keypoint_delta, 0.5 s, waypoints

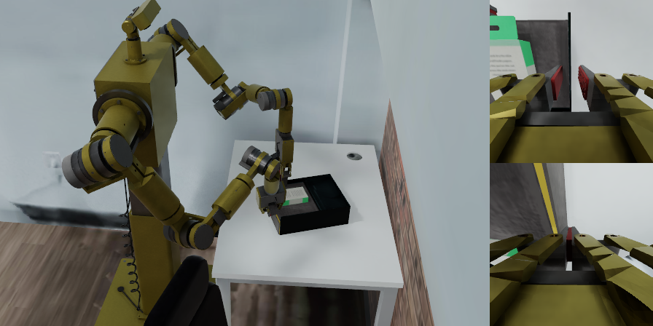R 88 1277 1558, 1 87 49, -96 14 -22, 0. L 140 1241 1700, 0 100 0, -23 0 97, 24. Camera 1324, 0 56 83, 100 0 0

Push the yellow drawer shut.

R488478487498500501498500501 L501479501499499503501499495
